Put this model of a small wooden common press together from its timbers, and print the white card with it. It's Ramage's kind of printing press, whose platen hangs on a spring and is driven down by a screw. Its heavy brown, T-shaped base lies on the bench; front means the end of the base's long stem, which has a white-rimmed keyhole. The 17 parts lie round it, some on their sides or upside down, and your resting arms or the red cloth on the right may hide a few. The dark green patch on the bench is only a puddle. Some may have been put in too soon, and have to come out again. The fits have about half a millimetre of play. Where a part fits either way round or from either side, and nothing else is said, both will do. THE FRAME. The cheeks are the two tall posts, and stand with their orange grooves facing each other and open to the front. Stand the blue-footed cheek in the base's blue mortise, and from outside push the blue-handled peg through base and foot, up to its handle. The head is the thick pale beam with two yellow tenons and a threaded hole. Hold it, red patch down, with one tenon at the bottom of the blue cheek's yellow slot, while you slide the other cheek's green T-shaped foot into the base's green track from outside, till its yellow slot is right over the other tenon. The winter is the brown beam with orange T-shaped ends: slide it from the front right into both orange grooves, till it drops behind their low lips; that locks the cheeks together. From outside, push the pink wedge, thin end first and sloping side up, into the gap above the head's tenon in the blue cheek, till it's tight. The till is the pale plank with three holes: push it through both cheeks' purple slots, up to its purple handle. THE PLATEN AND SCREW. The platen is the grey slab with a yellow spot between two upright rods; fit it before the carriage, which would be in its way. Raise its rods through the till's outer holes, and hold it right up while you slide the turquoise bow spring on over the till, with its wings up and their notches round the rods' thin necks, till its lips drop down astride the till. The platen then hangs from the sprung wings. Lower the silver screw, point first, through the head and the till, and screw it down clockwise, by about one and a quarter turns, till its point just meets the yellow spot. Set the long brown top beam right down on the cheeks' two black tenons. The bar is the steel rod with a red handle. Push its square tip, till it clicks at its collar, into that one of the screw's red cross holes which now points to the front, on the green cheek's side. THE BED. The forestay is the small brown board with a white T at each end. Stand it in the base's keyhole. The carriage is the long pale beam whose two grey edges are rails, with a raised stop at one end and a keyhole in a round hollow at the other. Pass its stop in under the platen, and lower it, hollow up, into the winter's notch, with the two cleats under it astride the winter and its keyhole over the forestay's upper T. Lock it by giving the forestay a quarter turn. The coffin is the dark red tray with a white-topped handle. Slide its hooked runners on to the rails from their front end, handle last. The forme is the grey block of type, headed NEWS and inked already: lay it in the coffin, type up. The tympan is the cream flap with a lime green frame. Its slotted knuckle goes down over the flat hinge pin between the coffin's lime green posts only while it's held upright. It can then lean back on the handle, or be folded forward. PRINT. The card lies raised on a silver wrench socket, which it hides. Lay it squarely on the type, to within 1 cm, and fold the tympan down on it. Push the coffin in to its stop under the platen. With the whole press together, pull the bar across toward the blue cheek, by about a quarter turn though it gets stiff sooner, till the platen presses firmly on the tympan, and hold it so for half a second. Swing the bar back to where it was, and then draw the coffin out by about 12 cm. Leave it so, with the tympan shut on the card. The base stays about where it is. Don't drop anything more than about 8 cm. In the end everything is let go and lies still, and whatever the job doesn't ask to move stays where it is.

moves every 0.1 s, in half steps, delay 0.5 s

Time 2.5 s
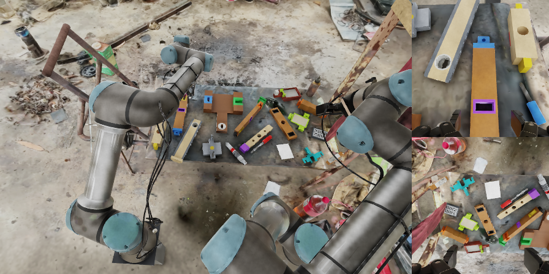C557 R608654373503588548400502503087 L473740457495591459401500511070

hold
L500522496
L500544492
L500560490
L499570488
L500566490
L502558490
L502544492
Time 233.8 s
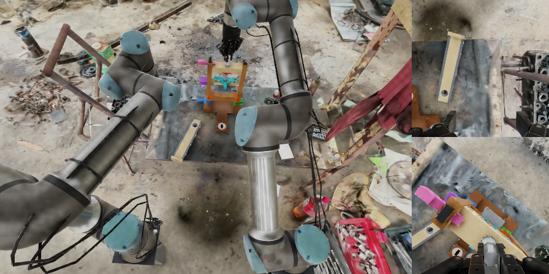C557 R529676469500600500582500557019 L453682410501598520401499511081

hold
hold
hold
hold
R500500500500544500490
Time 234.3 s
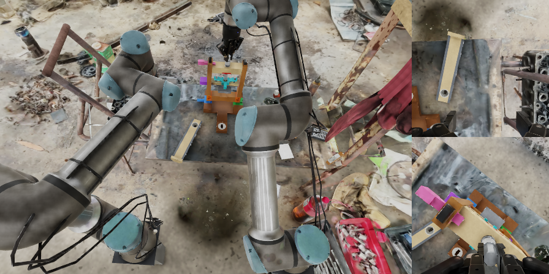C557 R529676470500600500582500557019 L453682410501598520401499511081

R500502500500588500490
R500502500500630500490
R500502500500658500490
R500502498500672500490
R500502498500678500490
R500502498500682500490
R500502498500686500490
R500502498500688500490
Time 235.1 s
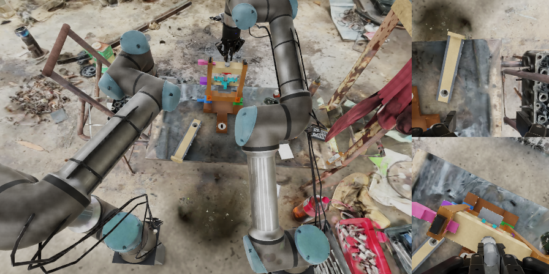C557 R529677470500600500597500522019 L453682410501598520401499511081

R500502498500692500490
R500502498500694500490
R500502498500698500490
R500502498500702500490
R500502498500704500490
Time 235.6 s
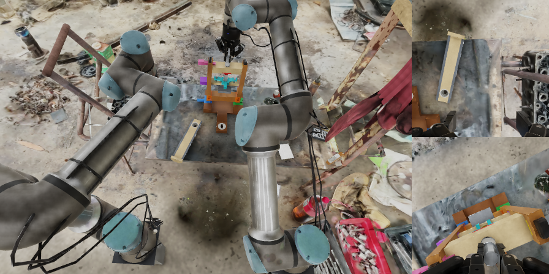C557 R529678470500600500579500438019 L453682410501598520401499511081

R500502498500708500490
R500502498500712500490
R500502498500714500490
R500502498500718498490
R500502498500722498490
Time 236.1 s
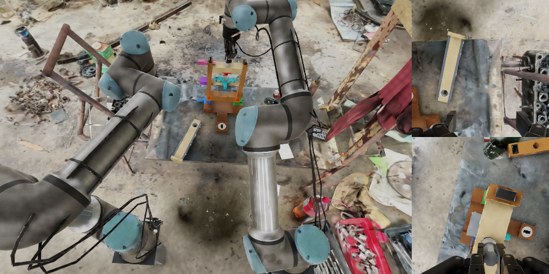C557 R529679470500600500501500400019 L453682410501598520401499511081

R500502498500724498490
R500502498500728500490
R500504500500732500490
R498504500500734500490
R498504500502738500490
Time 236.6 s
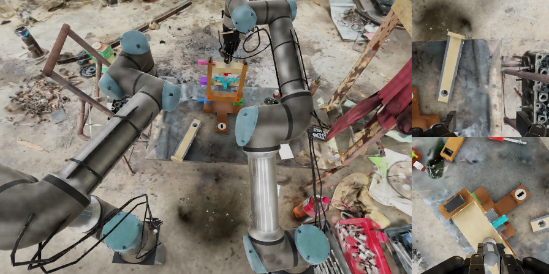C557 R529679470500600500423500437019 L453682410501598520401499511081

R500502500500740500490
R500502498500744500490
R500502498500748500490
R500504498500750500490
R500502498500754500490
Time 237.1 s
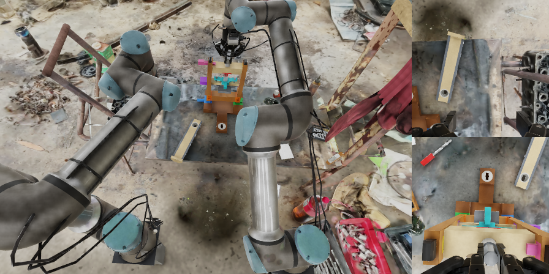C557 R529680470500600500402500521019 L453682410501598520401499511081

R500504498500758500490
R500504498500760500490
R500504498500764500490
R500504498500768500490
R502504500500770500490
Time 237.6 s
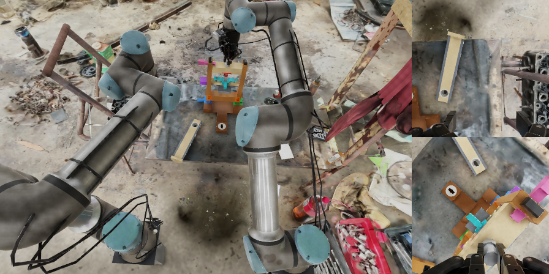C557 R529681470500600500455500589019 L453682410501598520401499511081

R502504500500774500490
R502504500500776500490
R502504498500780500490
R500504498500784500490
R500504498500786500490
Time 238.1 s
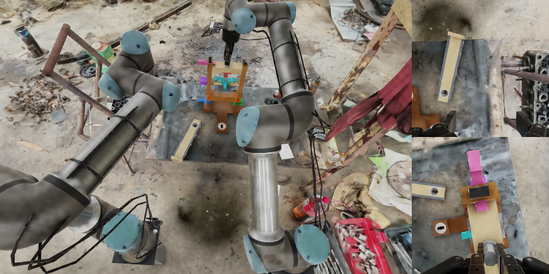C557 R529681469500600500541500591019 L453682410501598520401499511081

R500504498500790500490
R500502498500748500490
R500502498500708500490
R500500498500668500490
R500500498500626500490
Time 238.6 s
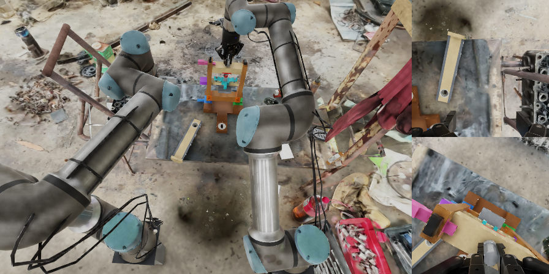C557 R529682470500600500597500525019 L453682410501598520401499511081

R500498498500586500490
R500496498500548500490
R500496498500524498490
R500496498500510498490
hold
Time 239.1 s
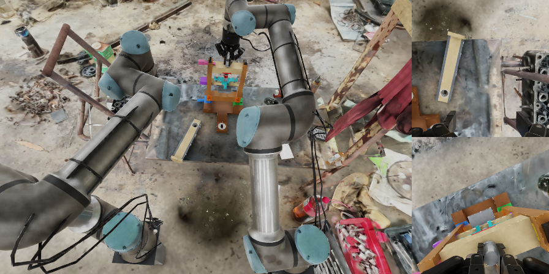C557 R529683470500600500581500441019 L453682410501598520401499511081

hold
hold
hold
hold
hold
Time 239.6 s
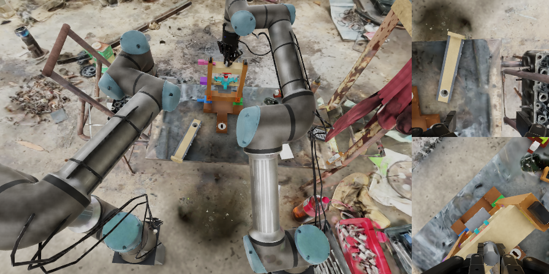C557 R529683470500600500567500426019 L453682410501598520401499511081

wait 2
R500500500500500502516
R500500500500500502516
R500500500500500502516
R500500500500500500516
R500498500500500500516
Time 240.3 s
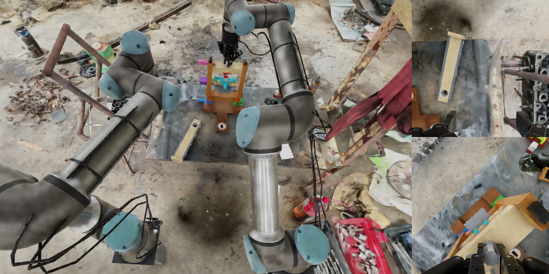C557 R529683469501600499567499426019 L453682410501598520401499511081

hold
hold
hold
hold
R500504500
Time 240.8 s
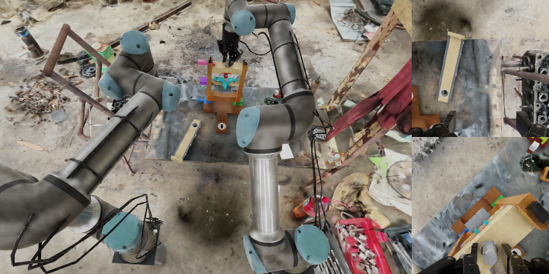C557 R529682470500600500567500426035 L453682410501598520401499511081

R500504500
hold
L528494533500500500505
L555490566500500500505
R498472496500500500532 L591486604500500500505
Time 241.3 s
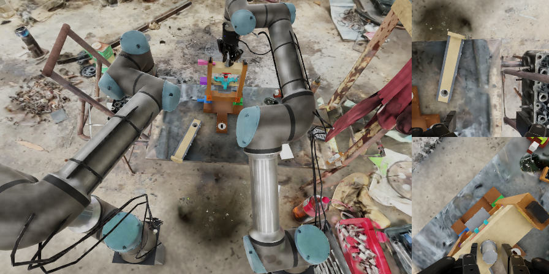C557 R529682469500600500567500426035 L453682410501598520401499511081

R500444492500500500532 L616488633500500500505
R507438478500500500532 L633490652
R516440463500500500532 L644492662
R541462432498488500524 L648490667492500496500
R566478407496478502508 L650488669486498493500
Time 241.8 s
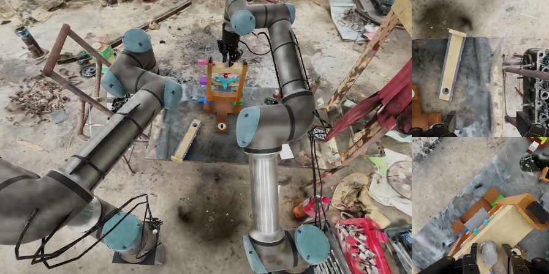C557 R529682469500600499567499426035 L456681415501598520401499511083

R597510385492460502500 L650484669473496483500
R618538372490448504500 L648480669465496478500
R634570376486436505500 L635480660465496478500
R645594385484428505500 L621480653467496479500
R652616409482422507500 L596494622477496485500
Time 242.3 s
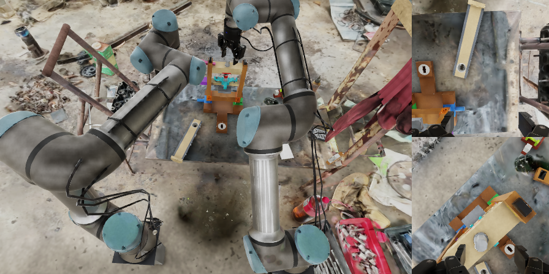C557 R532675464501600499569499428066 L477679438502598518401500511086

R655630429482418507500 L573510597486498491500
R658640453482416507500 L545516562492498496500
R659646471482414507500 L526514537
R660648489482414505500 L513510519
R660650501482416505500 L506506510
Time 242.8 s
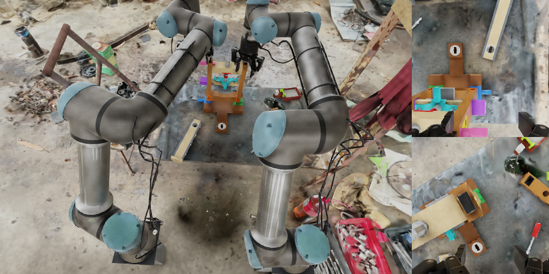C557 R551684447500600491588496452066 L498675463512599502401512508086

R662650507480418505500 L504504504
R667648510480420505500 L502502502
R666642498484434505500
R666636488488448505500
R637630476492466502500
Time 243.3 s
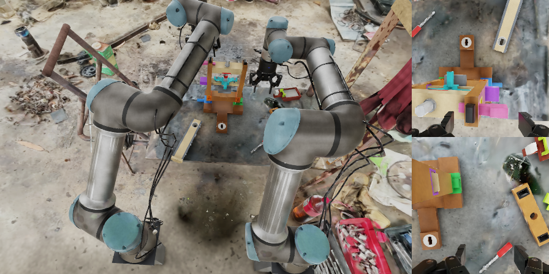C557 R575706442503598483600496495066 L503677471513599499401513507086

R611624469496480502500
R573592475498490500500
R545562482
R524536489
R512518493
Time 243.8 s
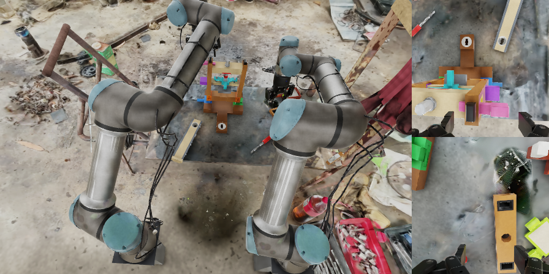C557 R599727442508597476595500530066 L504677471513599498401513506086

R506508496
R504502498
hold
hold
R498496502
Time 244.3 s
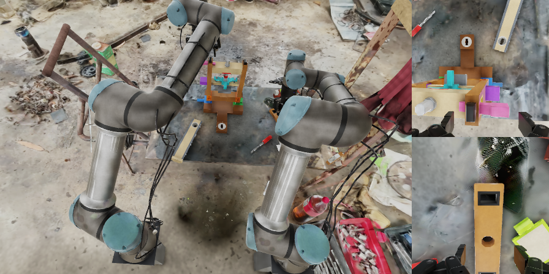C557 R608739439509597476594500534066 L504677471513599498401513506086

R498496502
R498496502
R498496502
hold
hold
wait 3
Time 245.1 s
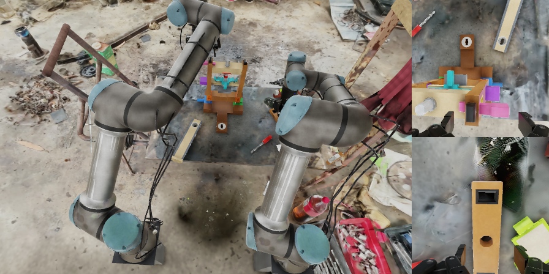C557 R609739439509597476594500534066 L504677471513599498401513506086

L502514500500500500491
L504528500500500500491
L504542498500500500491
L506550498
L504546498500500500495
L504538498
L504528498
L504520498
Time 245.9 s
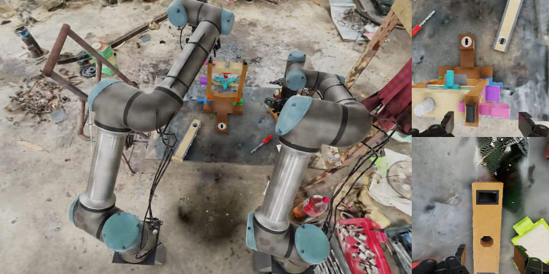C557 R608739439509597476594500534066 L504679471513599499401513507082

L506512500
L506506500
L508502500
L506500500
L506500500
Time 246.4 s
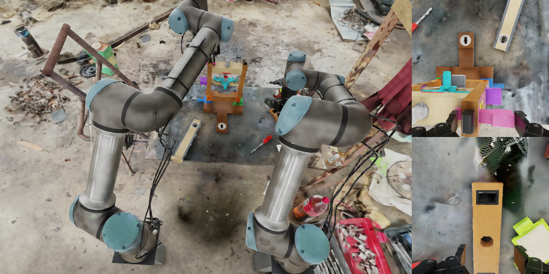C557 R608739439509597476594500534066 L504685471513599499401513507077

hold
L496500500
L490500500
L490500500
L492500500
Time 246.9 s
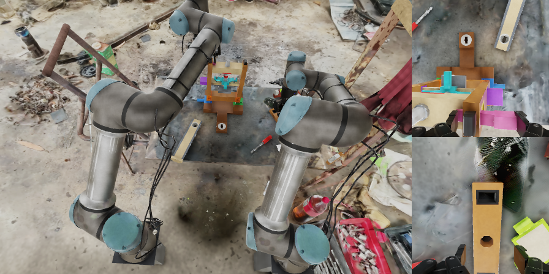C557 R608739439509597476594500534066 L505685470514599499401514507077

L492500500500500500460
L494500500500500500460
L496500500500500500460
hold
L500500500500500500460
L500500500500500500460
L500500500500500500460
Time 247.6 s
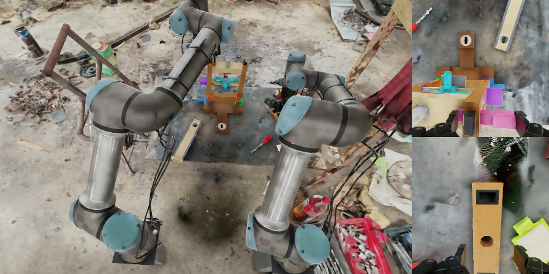C557 R608739439509597476594500534066 L505684470513599499401514507077

L500500500500500500460
hold
hold
hold
hold
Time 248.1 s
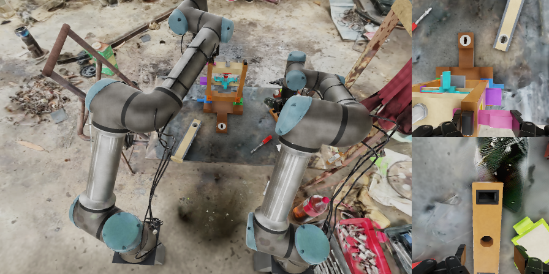C557 R608739439509597476594500534066 L504684470513599499401514507067

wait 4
L500500500500500500516
L502500500500500500516
L502500500500500500516
L502500500500500500516
L500500500500500500516
hold
hold
hold
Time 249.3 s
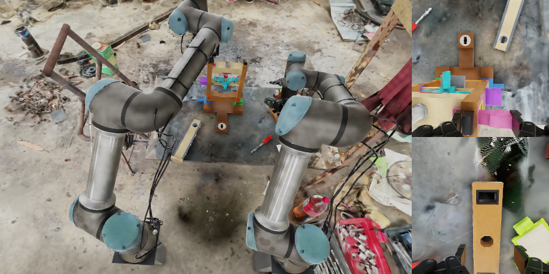C557 R608739439509597476594500534066 L504684470513599499401514507067

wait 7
L496470500
L492440500
L479436489
L469442477502500500500
L444466449504498502500
L424482419508498504500
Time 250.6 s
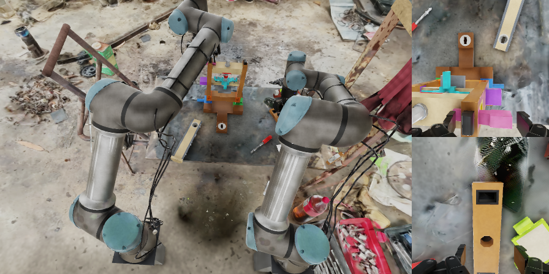C557 R608739439509597476594500534066 L504684470514599499401514507082

L399502389510498506500
L380516363512498507500
L367522344512498507500
L358524332514496507500
L356522326514496507500
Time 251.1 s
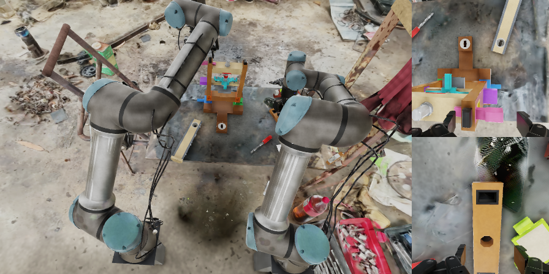C557 R608739439509597476594500534066 L500676467513599500401513507082

L354520323514496509500
L356518322516496509500
L356518322516496509500
L366520334519496511500
L375524346519494511500
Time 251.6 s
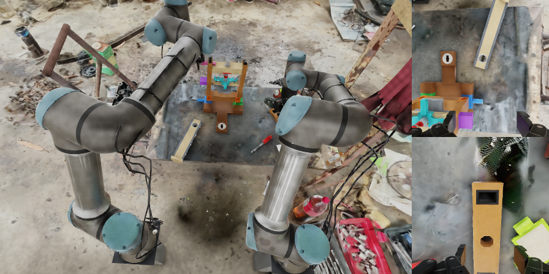C557 R608739439509597476594500534066 L481678445509599506401509506082

L409520388514496509500
L441516427510496506500
L468510459506498504500
L485506479
L494504490
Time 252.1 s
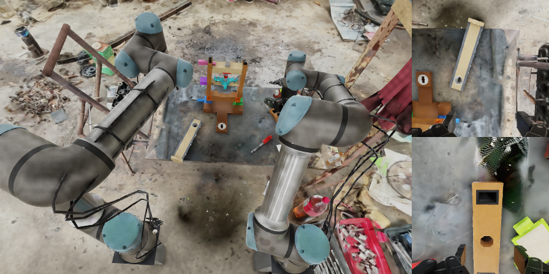C557 R608739439509597476594500534066 L460680419504599515400504505082

L498502494
hold
hold
hold
hold
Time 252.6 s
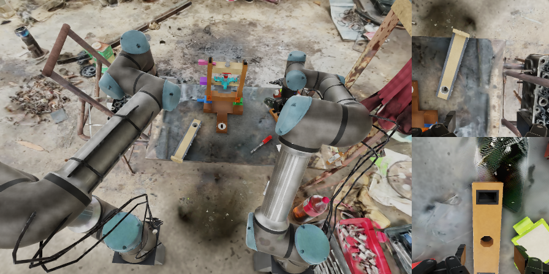C557 R608739439509597476594500534066 L453682410501598520400501503082

hold
R498524498500498502500
R498548496
R498570492
R500584490
R500578490
R500568492
R500550494
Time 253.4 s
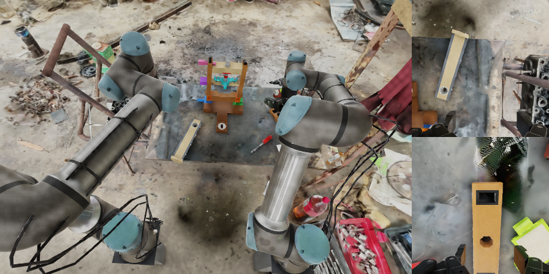C557 R608740439509597476594500535066 L453682410501598520400500503082

R500536494
R500524496
R500516496
R500510496498500500460
R500506498498500500460
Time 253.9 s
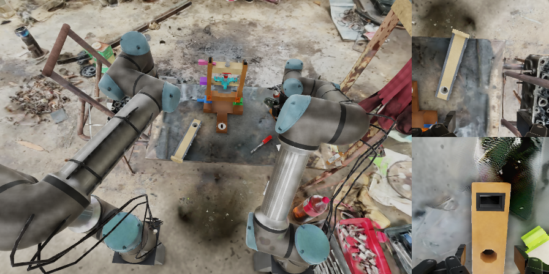C557 R608750438509597476594500535066 L453682410501598520400501503082

R500506498498500500460
R500504498
R500502498498500500460
R500502498500500500460
R500502498500500500460
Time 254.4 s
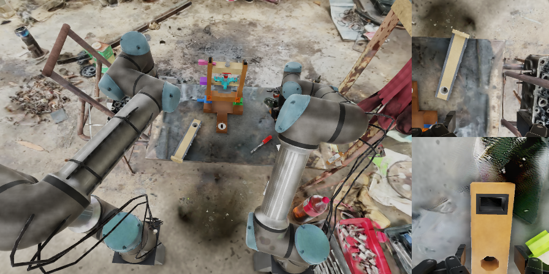C557 R608753438509597476594500535066 L453682410501598520400501503082

R500502498500500500460
R500502500
hold
hold
hold
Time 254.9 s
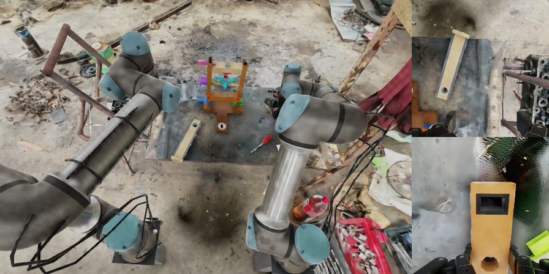C557 R608753437508597476594501535048 L453682410501598520400501503082

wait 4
R498468498
R498434498500502500490
R474398499500522500490
R452368502500544500490
R412354502500570500490
R382348501500590500490
R358344503500604500490
R344342503500610500490
R338338505500614500490
R336336508500614500490
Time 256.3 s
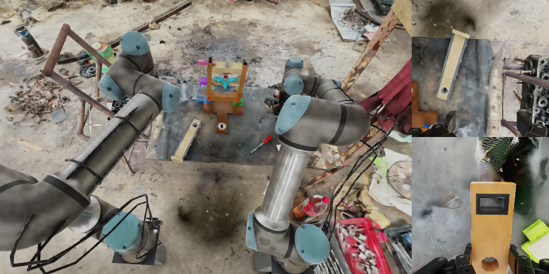C557 R605742437506596474597501524048 L453682410501598520400501503082

R336334512500614500490
R338332513500614500490
R341330517500614500490
R343328519500614500490
R345328523500616500490
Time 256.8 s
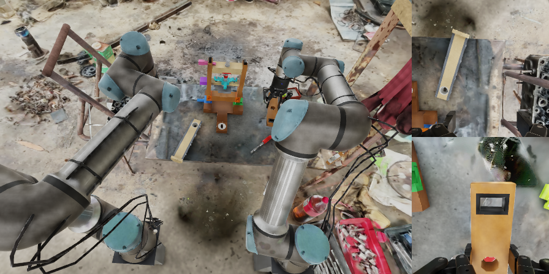C557 R583719438491596475595501469048 L453682410501598520400501503082

R345330529500616500490
R352342539500614500490
R356354549500612500490
R375386562502596500490
R391416573502582502490
